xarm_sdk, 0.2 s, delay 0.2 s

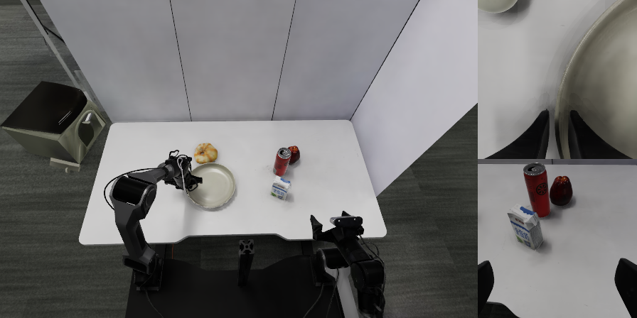R 104 -285 236, 85 13 -51, 13 -99 -4, 95. L 319 209 32, 14 2 -99, 3 -100 -2, 13. Camera -200 16 1060, 54 -2 -84, -2 -100 2
right.set_servo_cartesian([103.6, -284.8, 235.6, -175.5, -59.5, 3.3])
right.set_gripper_position(811)
left.set_servo_cartesian([319.0, 208.6, 32.5, -179.0, -8.1, 1.8])
left.set_gripper_position(111)

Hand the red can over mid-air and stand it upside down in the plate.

right.set_servo_cartesian([144.1, -277.9, 259.1, -175.9, -54.3, 5.7])
right.set_gripper_position(754)
left.set_servo_cartesian([319.4, 209.7, 42.8, -179.0, -8.1, 2.3])
left.set_gripper_position(252)
